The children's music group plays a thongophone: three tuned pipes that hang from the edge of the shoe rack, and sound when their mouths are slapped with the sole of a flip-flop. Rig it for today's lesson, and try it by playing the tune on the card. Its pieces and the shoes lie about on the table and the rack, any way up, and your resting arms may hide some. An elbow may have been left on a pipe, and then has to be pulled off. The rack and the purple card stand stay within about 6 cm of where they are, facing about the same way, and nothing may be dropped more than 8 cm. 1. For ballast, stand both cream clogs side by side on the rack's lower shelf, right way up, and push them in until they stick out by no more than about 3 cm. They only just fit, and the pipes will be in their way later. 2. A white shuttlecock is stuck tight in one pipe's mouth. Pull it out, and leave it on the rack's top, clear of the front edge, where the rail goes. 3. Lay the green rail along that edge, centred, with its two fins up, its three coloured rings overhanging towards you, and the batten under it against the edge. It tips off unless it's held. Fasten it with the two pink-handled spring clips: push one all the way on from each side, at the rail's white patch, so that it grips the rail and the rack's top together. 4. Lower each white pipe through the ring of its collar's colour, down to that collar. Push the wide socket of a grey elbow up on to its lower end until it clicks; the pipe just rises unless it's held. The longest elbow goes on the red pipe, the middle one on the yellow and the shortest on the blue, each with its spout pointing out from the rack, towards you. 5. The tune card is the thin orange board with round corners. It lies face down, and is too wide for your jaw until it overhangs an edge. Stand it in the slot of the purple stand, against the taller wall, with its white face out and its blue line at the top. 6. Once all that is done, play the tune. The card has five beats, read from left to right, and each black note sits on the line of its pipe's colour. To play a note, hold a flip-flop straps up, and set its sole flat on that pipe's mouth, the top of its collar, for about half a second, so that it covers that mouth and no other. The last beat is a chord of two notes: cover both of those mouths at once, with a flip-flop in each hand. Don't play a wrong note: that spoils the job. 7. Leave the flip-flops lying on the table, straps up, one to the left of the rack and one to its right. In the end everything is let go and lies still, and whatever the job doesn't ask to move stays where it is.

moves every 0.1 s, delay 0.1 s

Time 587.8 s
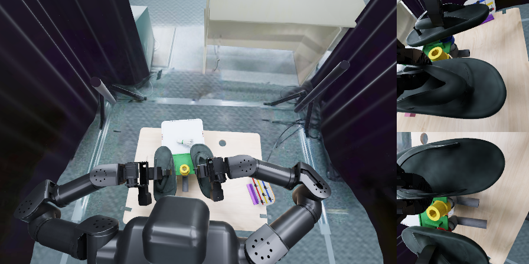C563 R496744322468591525407474476006e595687283 L461745319548584527412547508007e356695268

R500505498 L497505500
R500505498 L498505500
R500505498 L498505500
R500497498 L497497500
R500489498 L497489500
R500481498 L498482501
R499476500 L500477502e501499503
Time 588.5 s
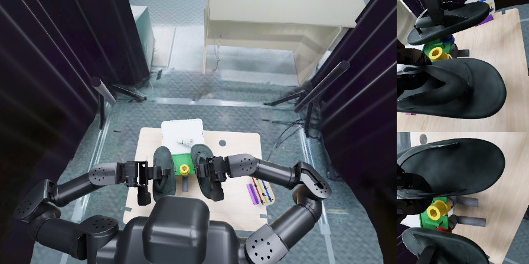C563 R496741321468592524406474477006e595686283 L461743319547585526412547506007e356695268

R499485500 L500485502e501501501
R499496500 L501494501
R500501498
R500501498
R499501498
R499501498
R500501498
R500501498
R499501498
R499501498
R500501498
R500501498
hold
R514501503 L487500503
R528500507 L473500506
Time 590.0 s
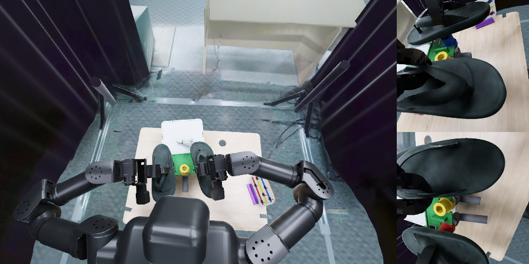C563 R497737321468592524407474476006e596684283 L460738319547584526412547507007e356693268

R525499509 L474501508
R524499509499502500495 L474501508499499501493
R529499510 L470500507
R536499514 L462500512
R525499509 L473500508
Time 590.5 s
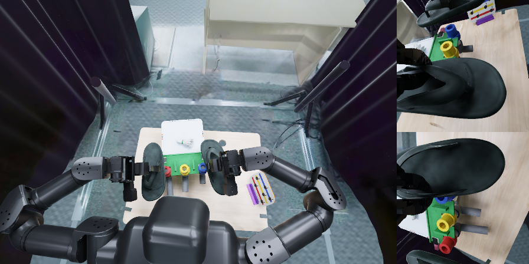C563 R511737326468592523406474477006e602681275 L447738322548584525412548507007e351681261

R525500510500502500495 L473502509
R529501511 L469503509
R536502515 L462504512
R525501510 L473503508
R520509513500503500495e501506496 L477510511499499500493
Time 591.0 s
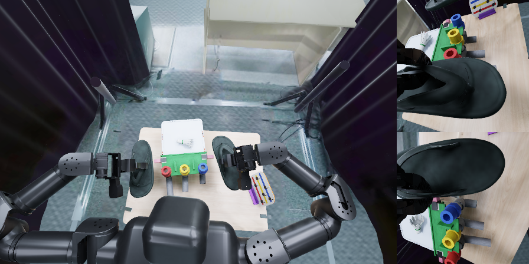C563 R526737331469592524406474478006e606679269 L433738325547584525412547507007e349671255

R520517516e499510499 L476516514
R523523517498502500495 L473520518
R515515511 L482513512
R507520512499502501495 L490518512
R502528514 L493525515499500500493
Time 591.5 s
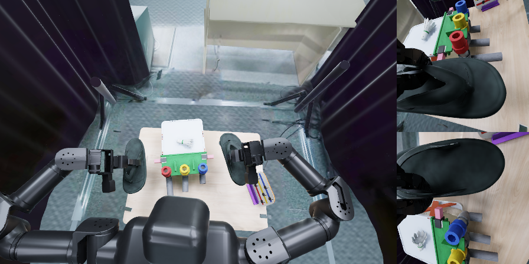C563 R535745339470592525405474481006e605682269 L423745332547584525412547507007e350673256

R502534515499502500495 L493531517
R501524510 L495521513
R499525509498502500495 L497521512
R498530514 L498526515
R498536514 L499531517498499500493e511535514
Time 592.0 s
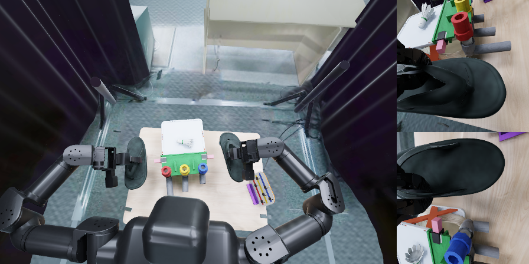C563 R536758346470592525405474483006e602687273 L421758339547585524412547507007e352685262

R499525509499502500495 L499522512e509526511
R499524509 L499522514
R498529512 L498527517
R498535512498502501495 L500533517
R498534511e486519509 L501532516499500499493
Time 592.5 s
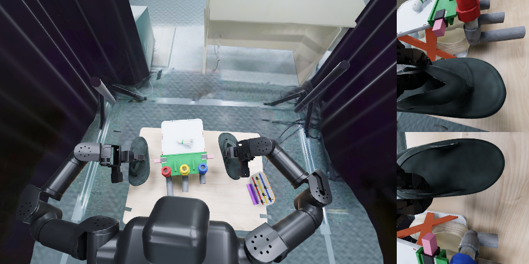C563 R535772352470592525405474485006e597693278 L421771346547585523412547506007e357698268

R499533510e487519508 L503531515
R498532507 L506529513
R499531506 L508526510
R499520504 L505515506
R499514501 L504513506
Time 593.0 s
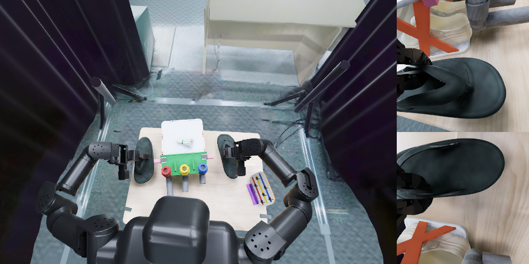C563 R535787357470592524405473486006e591700282 L424786351548585521413548506007e364707275

R499512502 L504514508
R499513501 L506515506
R498510500 L503510505
R499507500 L502508504
R499506500 L501508503
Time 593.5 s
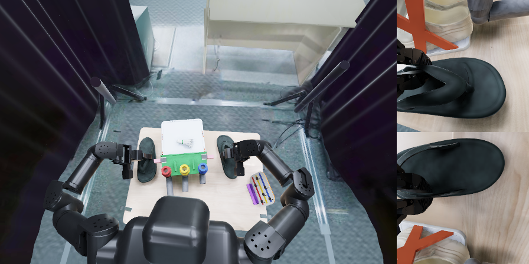C563 R535792358470592524405473486006e589702283 L426792354548585522413548506007e367710277

R499506499 L501508503
R498506499 L501507503
R498504499 L500505503
R499503499 L499505502
R499502499 L499506502
